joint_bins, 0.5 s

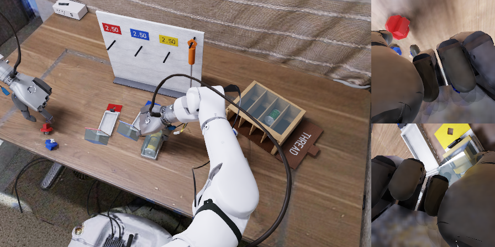R joints 1 -35 -66 -71 -112 55 -41, 535 -60 37, 18 2 -98, 3 -100 -1, 47, tips -17 -139 238, -16 -194 238, 4 -138 136, 28 -137 128, 37 -151 114. L joints -24 57 100 -62 90 -65 47, 446 326 67, -5 13 -99, 32 -94 -14, 31, tips -55 148 221, -53 186 222, -24 140 125, -1 144 121, 16 150 113. Camera 84 -330 901, 52 18 -84, 33 -94 0

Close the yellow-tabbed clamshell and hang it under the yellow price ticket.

127 123 131 120 133 128 133 91 128 128 128 128 128 128 128 128 128 128 128 128 128 128 128 128 128 128 128 128 128 128 81 128 128 128 128 128 128 128 128 128 128 128 128 128 128 128
